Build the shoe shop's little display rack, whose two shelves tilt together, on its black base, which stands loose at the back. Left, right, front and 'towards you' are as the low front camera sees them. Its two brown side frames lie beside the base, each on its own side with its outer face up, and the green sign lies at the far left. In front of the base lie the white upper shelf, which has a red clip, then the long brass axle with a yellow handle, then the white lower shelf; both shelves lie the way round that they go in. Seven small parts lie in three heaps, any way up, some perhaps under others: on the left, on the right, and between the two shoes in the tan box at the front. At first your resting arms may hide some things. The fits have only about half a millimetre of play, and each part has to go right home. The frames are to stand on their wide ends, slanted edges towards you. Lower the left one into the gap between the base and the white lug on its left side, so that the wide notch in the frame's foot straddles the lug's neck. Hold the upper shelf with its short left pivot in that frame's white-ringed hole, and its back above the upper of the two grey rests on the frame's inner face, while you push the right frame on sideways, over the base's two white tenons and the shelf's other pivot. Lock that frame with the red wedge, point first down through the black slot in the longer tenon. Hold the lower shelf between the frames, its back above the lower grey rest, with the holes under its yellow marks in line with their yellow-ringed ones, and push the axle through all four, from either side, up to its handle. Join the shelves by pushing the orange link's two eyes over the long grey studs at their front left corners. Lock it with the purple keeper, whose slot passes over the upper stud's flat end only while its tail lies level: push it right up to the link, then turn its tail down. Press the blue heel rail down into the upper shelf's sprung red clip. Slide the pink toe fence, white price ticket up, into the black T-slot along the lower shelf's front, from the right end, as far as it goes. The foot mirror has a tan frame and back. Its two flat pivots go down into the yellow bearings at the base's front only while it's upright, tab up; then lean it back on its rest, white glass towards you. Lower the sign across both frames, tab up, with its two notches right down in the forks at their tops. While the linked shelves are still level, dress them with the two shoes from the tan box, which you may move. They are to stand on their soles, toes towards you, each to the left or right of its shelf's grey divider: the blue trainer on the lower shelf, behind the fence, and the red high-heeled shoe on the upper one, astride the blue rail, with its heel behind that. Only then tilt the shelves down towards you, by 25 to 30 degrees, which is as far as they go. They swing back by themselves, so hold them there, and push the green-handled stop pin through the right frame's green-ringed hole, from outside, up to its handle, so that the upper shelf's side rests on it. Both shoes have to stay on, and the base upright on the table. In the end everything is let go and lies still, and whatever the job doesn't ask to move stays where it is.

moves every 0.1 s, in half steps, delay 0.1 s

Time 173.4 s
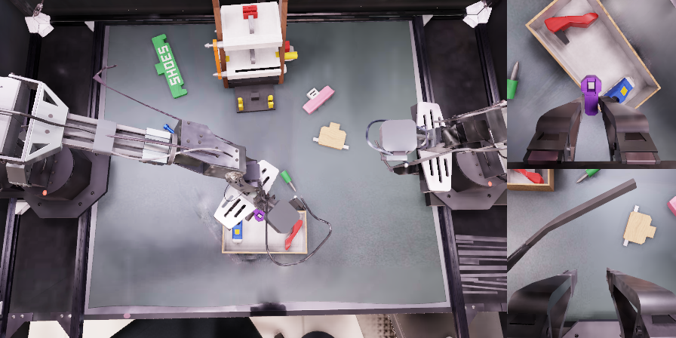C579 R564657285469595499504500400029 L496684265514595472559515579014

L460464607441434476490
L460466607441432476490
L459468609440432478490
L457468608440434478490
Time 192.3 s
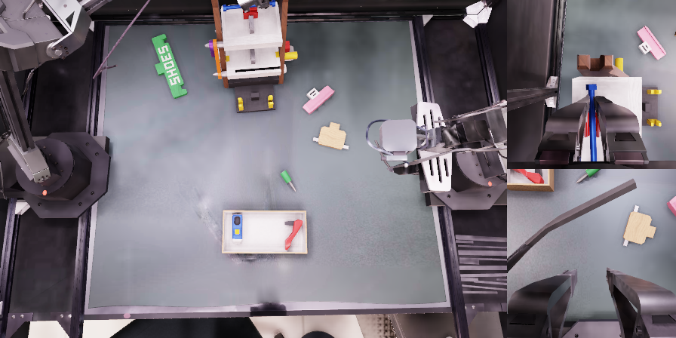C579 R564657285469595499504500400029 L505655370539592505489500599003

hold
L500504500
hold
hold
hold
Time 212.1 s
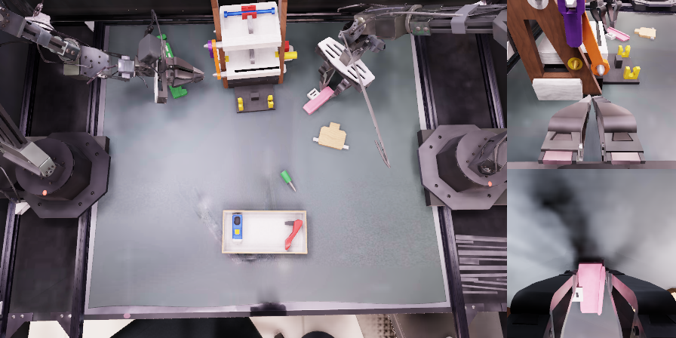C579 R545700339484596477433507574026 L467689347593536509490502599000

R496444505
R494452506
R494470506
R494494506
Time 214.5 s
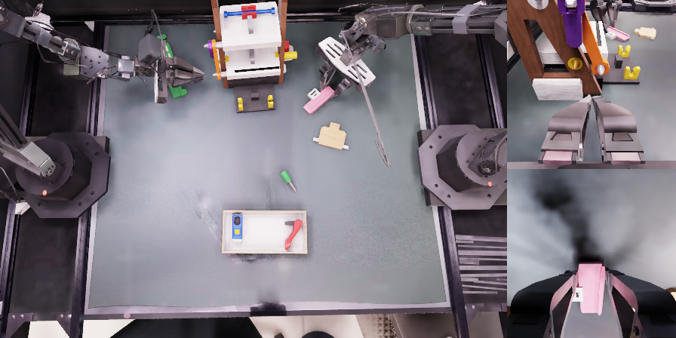C579 R545700339484596478433506574027 L467689347593536509490502599000

R499500502500500500512
hold
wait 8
R497492501
R497484501
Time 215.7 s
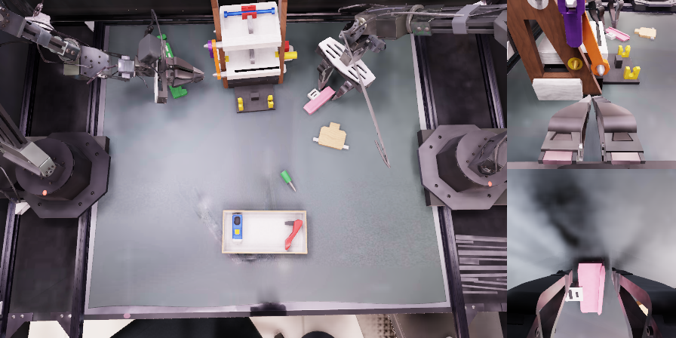C579 R545700339484596477433506574040 L467689347593536509490502599000

R497470501
R495454503
R495444503
R493444502
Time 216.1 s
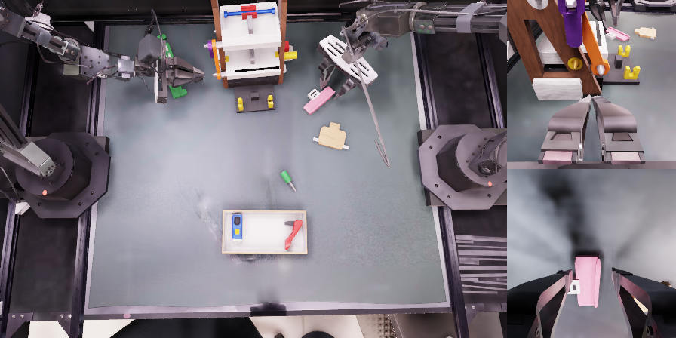C579 R546696339485596476432507573040 L467689347593536509490502599000

R493458502
R493468502504504501500
R493478502
R493484502
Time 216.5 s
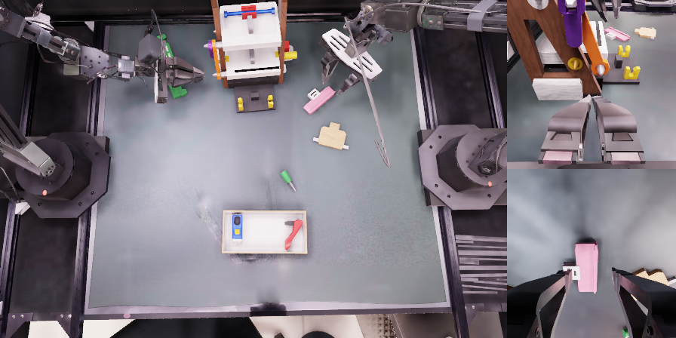C579 R546691339485596477433507574040 L467689347593536509490502599000

R492486499
R492486499
R492488499
R492488499
R494492498
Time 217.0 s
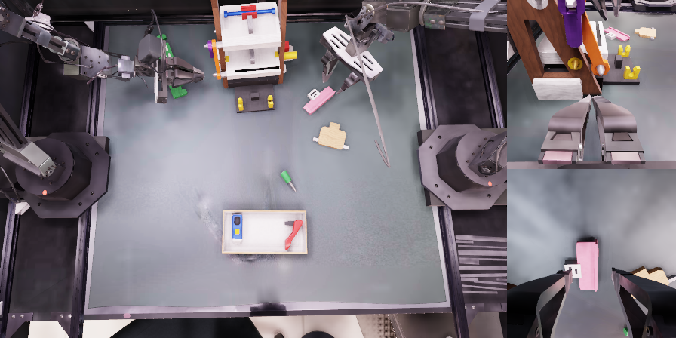C579 R546690339484596478434507575040 L467689347593536509490502599000

R494494498
R497498501
hold
hold
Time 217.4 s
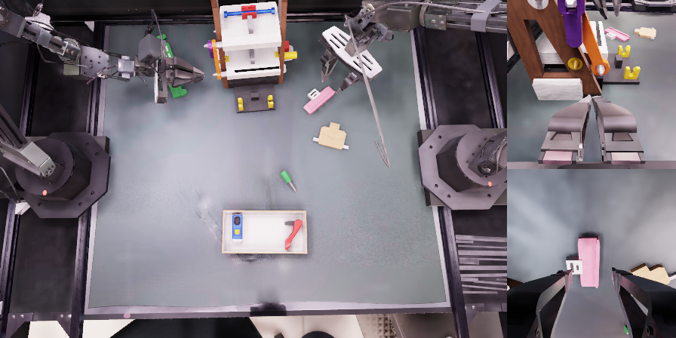C579 R545689339484596478434506575040 L467689347593536509490502599000

hold
R500508500
R500516500
R502530501
R505540497
R508544494
R511538491
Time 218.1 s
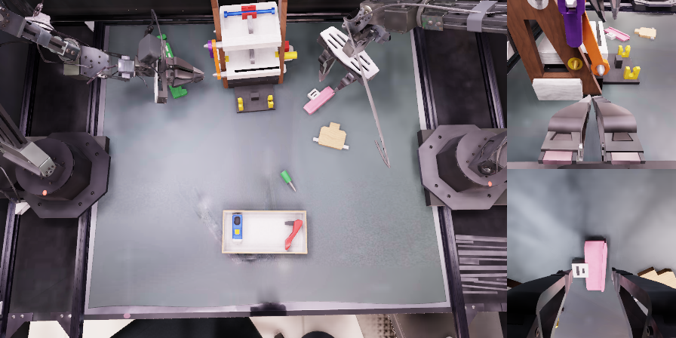C579 R544692340482596480434503575040 L467689347593536509490502599000

R513536492
R513534492
R513534492
R513534492
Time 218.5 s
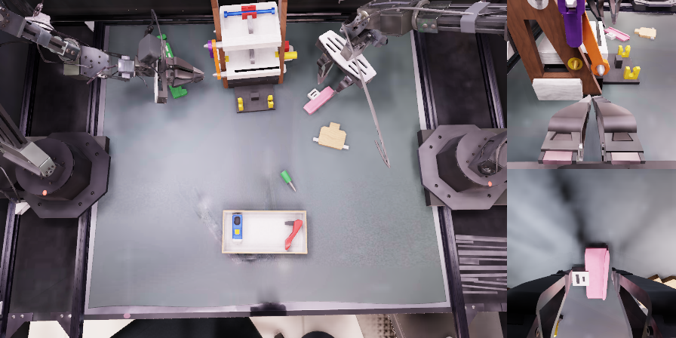C579 R543695340482596480434503575040 L467689347593536509490502599000

R513528492
R513526492
R516526491
R514524490
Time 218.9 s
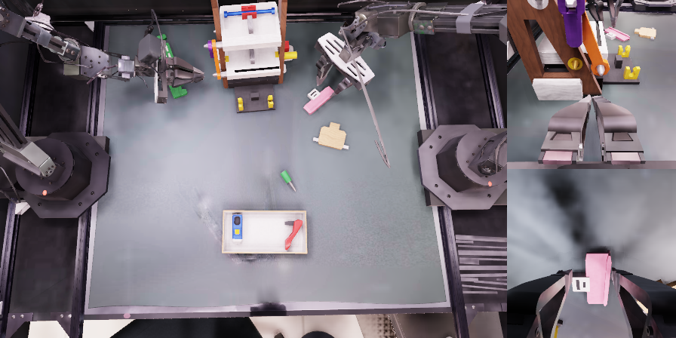C579 R543697341482596480434503575040 L467689347593536509490502599000

R513522492
R516522491
R516522491
R516520491
R516522491495498496500
R511518491
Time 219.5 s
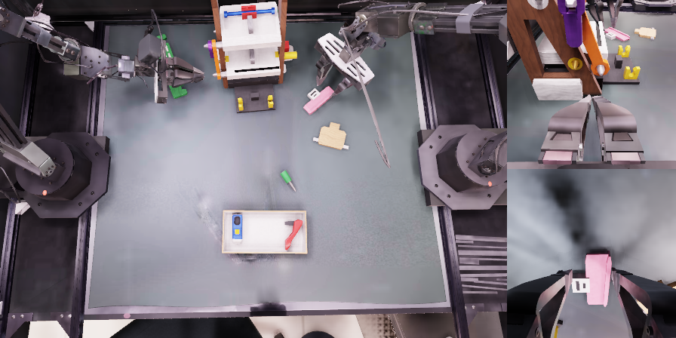C579 R543697340482596480434503575040 L467689347593536509490502599000

R513520492
R513520492
R513520492
R513520492
R513520492
R513518492
R513518494
R513520492
R513518492
R513514492
R514510490
R516504489
R516498489
R514502490
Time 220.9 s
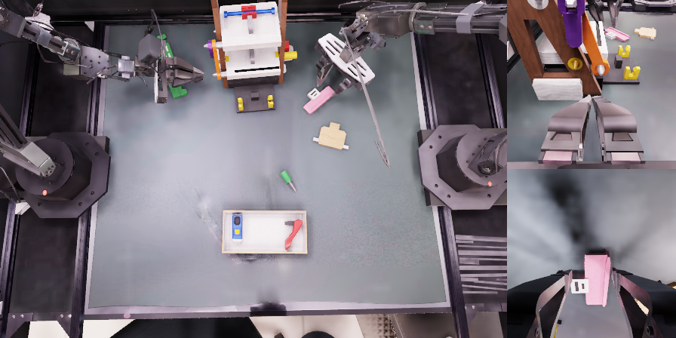C579 R544697340482596479433504574040 L467689347593536509490502599000

R508506494
R508510496
R508512496
R508512496
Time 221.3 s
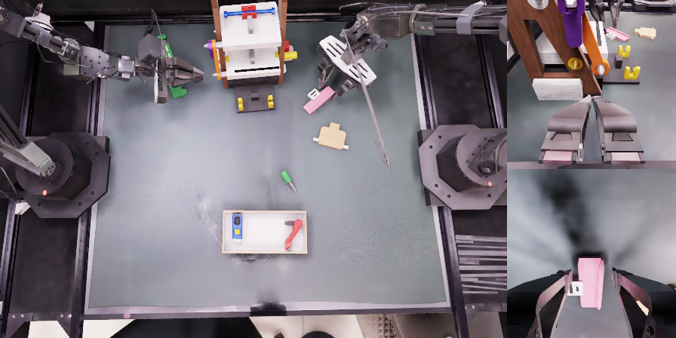C579 R545698339483596479433505574040 L467689347593536509490502599000

R508514496
R508512494
R508510494
R508508494
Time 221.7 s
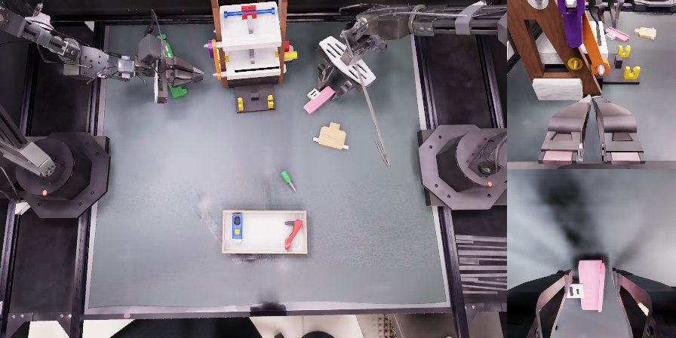C579 R545699340483596479433504574040 L467689347593536509490502599000

R508508496
R508508496
R506506496
R503504499
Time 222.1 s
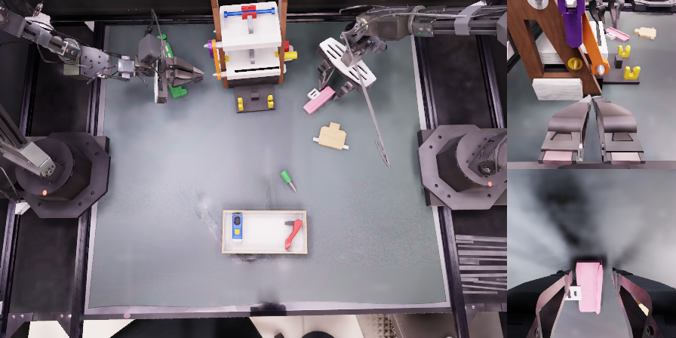C579 R545700339483596478433505574040 L467689347593536509490502599000

R503502499
hold
hold
R500500500500500500461
R500500500500500500461
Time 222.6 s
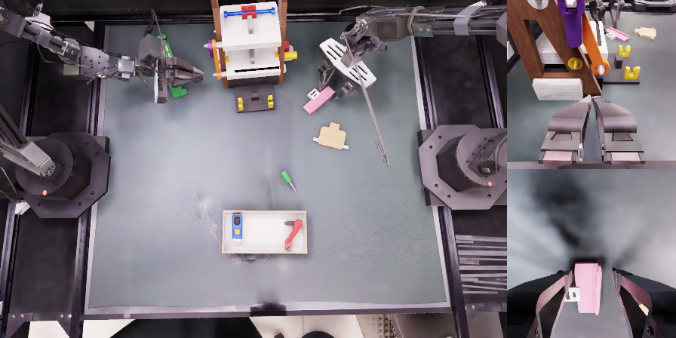C579 R545700339484596478433506574033 L467689347593536509490502599000

R500500500500500500474
R502500501500500500474
R500500500500500500475
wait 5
R500490500
R501482498
R500462500
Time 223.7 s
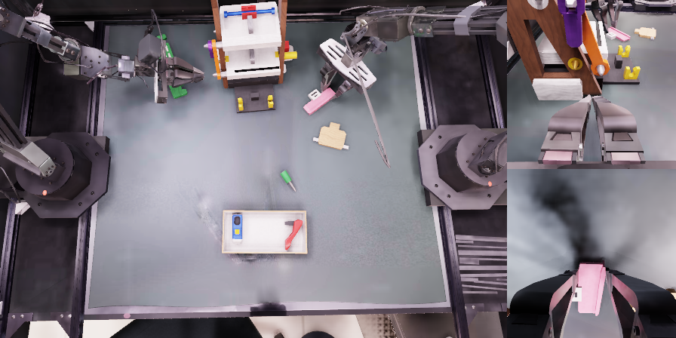C579 R546700338484596477433506574027 L467689347593536509490502599000

R496444505
R490452509
R485468514
R484490516505502504490
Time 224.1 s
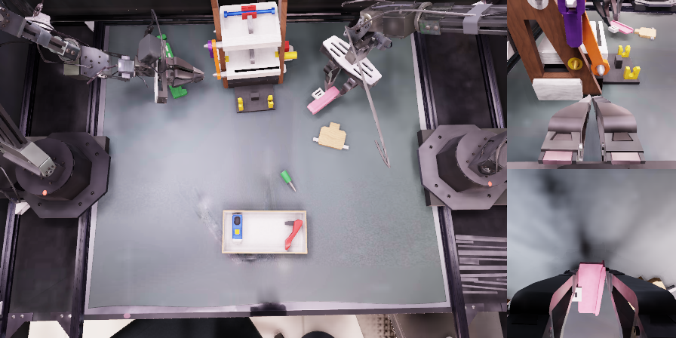C579 R547695337486596476432508573027 L467689347593536509490502599000

R484502516505502504490
R487510514
R488510511
R490510509
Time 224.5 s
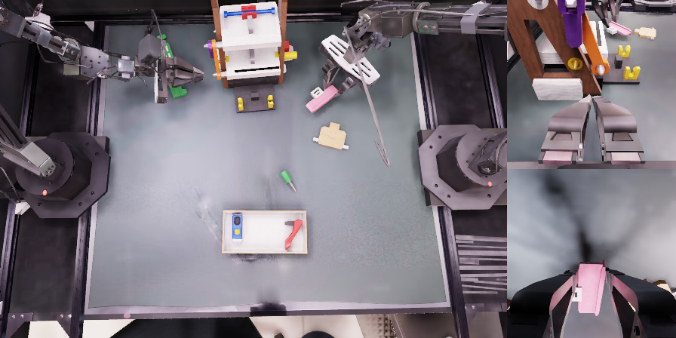C579 R546696339485596477433507574027 L467689347593536509490502599000

R491510508
R494512506
R494510504
R495508503
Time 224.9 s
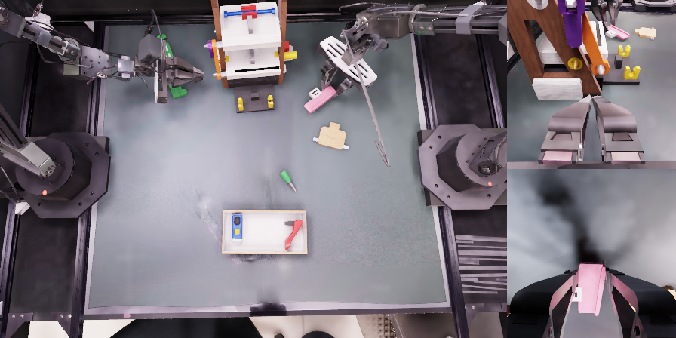C579 R546699339484596478433506574027 L467689347593536509490502599000

R496506501
R496502501
hold
hold
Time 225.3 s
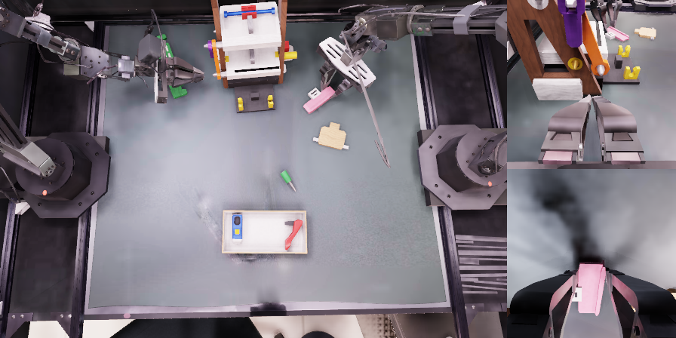C579 R545700339484596478433506574027 L467689347593536509490502599000

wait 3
R499500502499500502514
R499500502500500500514
R502502501500500500512
R500500500
hold
